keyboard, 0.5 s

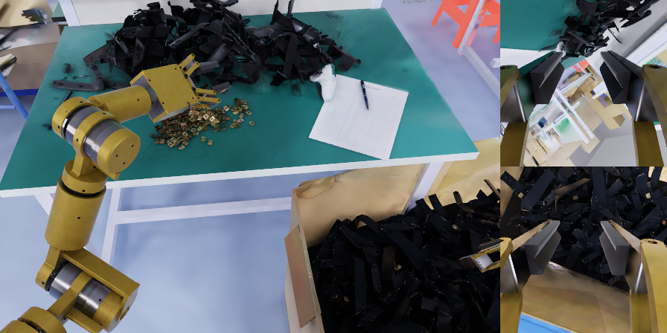R 457 729 380, -11 94 32, 87 -7 50, 43. L -75 515 700, 46 40 79, -50 -63 60, 39. Camera 739, -1 76 65, 100 1 0

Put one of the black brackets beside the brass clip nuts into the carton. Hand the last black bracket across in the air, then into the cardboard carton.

R> r29 w1 z2
